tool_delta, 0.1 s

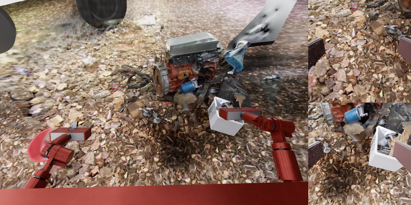R 400 684 496, -1 67 74, 100 0 2, 94. L -421 742 421, -4 68 73, 100 4 2, 94. Base. Camera 1375, -1 78 62, 100 2 0

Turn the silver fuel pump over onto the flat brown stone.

R500500500500500500499 B508506498
